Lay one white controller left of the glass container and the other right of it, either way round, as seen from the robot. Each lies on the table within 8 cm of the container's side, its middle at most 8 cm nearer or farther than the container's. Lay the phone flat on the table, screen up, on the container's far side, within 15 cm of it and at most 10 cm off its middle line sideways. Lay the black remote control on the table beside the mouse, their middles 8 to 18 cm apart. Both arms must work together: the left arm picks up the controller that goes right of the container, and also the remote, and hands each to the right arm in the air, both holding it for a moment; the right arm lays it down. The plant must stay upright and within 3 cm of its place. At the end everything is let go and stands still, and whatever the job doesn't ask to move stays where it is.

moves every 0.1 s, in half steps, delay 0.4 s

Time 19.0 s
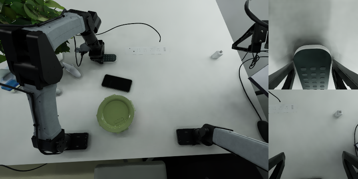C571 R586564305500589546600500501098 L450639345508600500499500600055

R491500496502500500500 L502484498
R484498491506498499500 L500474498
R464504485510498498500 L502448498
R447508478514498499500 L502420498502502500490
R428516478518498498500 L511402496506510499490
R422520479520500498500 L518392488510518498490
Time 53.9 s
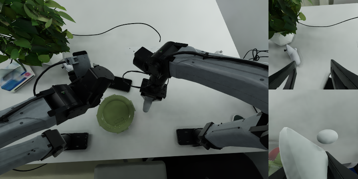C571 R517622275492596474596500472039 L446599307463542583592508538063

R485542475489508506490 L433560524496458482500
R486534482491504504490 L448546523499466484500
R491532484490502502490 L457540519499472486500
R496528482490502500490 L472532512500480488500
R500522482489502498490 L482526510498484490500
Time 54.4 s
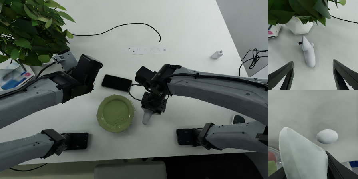C571 R517631263487593465593499463039 L427612312442551563576505565070

R500514480489502498490 L491518506499490494500
R502510479489502496490 L495514503497494496500
R503508477487500497490 L496514499
R505508476487500497490 L496514499
R507508476487500497490 L496514499
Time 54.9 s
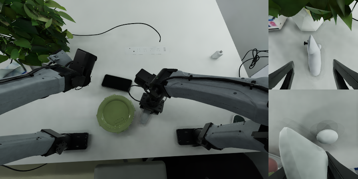C571 R515636263484593467593502462039 L419617315436555554565501576070

R507506476487500497490 L496514499
R506506478489500496490 L496512499
R505502485491500496490 L498506498
R506500489493500497490
R506500491495500497490
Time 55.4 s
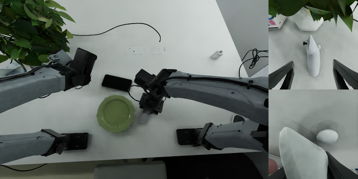C571 R515637263484592465592502462039 L419618316436555553564500577070

R505500493
R503500495
R504500499
hold
hold
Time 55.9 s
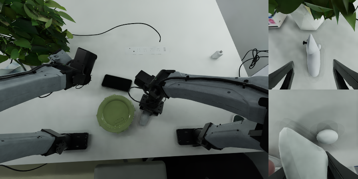C571 R515637261484591462592500462039 L419618316436556553563500577070

hold
R501500504502500500523
R501500504502500500523
R501500504502500500521
hold
R499502504
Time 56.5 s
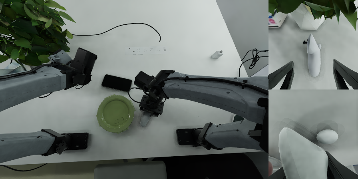C571 R516637260485591462593499462040 L419618316436556552563500577070

hold
R499478506 L491524506
R502454510 L484546511500498500500
R500436512 L478562515
R497428515 L480564512
R498432513 L486550513502502500500
R504454509 L494528511
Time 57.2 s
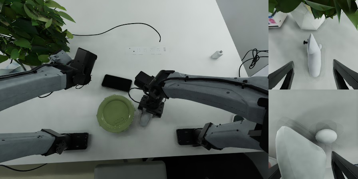C571 R516636260487591461593497462061 L418620316435556552563500578070

R506462507 L498522511
R504464509 L495524507
R500462512505498505500 L492528502500500500500
R497460513505498505500 L492528500
R498464513505498505500 L494524499
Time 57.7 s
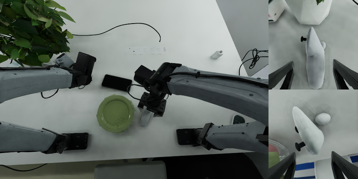C571 R516627261487591460592497462061 L414629319434557550561501579070

R498464511505498505500 L494522501
R498466511505498505500 L494524499
R498468511507496507500 L495522497
R497472513507496507500 L497516495
R496478511507498507500 L499510494
